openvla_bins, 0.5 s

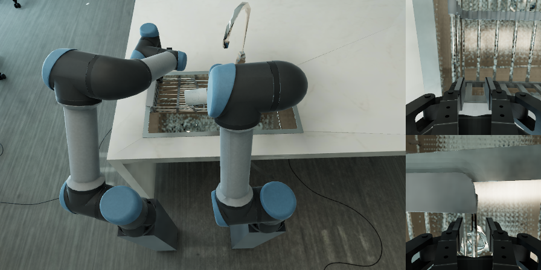R 67 -137 1218, 2 38 93, -1 93 -37, 26. L -219 -296 1264, 2 48 87, 3 87 -48, 24. Camera 989, -2 -49 -87

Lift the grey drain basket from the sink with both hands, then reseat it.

129 130 126 128 127 127 1 128 128 128 128 128 128 73
